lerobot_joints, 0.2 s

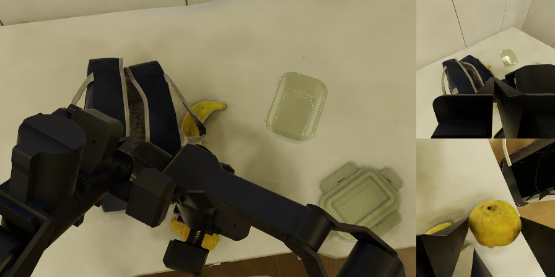R joints 46 125 99 -69 1 163, 279 -24 45, -5 -8 -100, -89 45 1, 68. L joints -38 81 86 -43 -2 -1, 324 65 329, 65 -46 -60, -58 -81 0, 0. Camera 50 1 923, 41 -6 -91, -14 -99 0
{"right_j1.pos": 46.0, "right_j2.pos": 125.1, "right_j3.pos": 99.2, "right_j4.pos": -69.2, "right_j5.pos": 1.3, "right_j6.pos": 162.9, "right_grip.pos": 79, "left_j1.pos": -37.6, "left_j2.pos": 80.6, "left_j3.pos": 86.4, "left_j4.pos": -42.7, "left_j5.pos": -1.9, "left_j6.pos": -1.1, "left_grip.pos": 0}

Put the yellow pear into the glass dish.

{"right_j1.pos": 46.0, "right_j2.pos": 124.8, "right_j3.pos": 100.5, "right_j4.pos": -70.6, "right_j5.pos": 1.3, "right_j6.pos": 162.9, "right_grip.pos": 66, "left_j1.pos": -37.6, "left_j2.pos": 80.6, "left_j3.pos": 86.4, "left_j4.pos": -42.7, "left_j5.pos": -1.9, "left_j6.pos": -1.1, "left_grip.pos": 0}
